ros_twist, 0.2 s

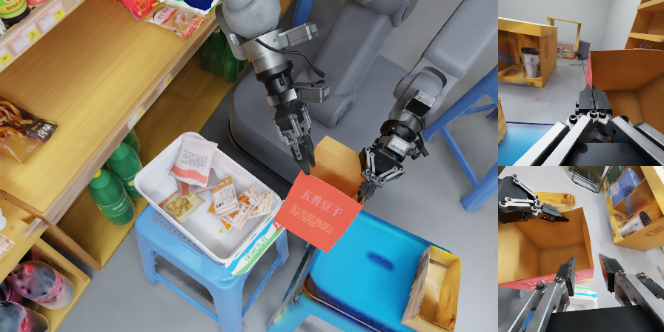R 391 225 281, 28 72 -63, 82 16 55, 36. L 368 337 219, 99 14 -8, 15 -98 13, 2. Camera 762 372 960, -38 -30 -88, -64 77 2

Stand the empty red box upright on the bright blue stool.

right_twist: {linear: {x: -0.012, y: -0.072, z: 0.010}, angular: {x: 0.00, y: 0.03, z: -0.14}}
right_gripper: {position: 0.036}
left_twist: {linear: {x: -0.002, y: 0.023, z: -0.015}, angular: {x: -0.01, y: 0.13, z: -0.01}}
left_gripper: {position: 0.000}
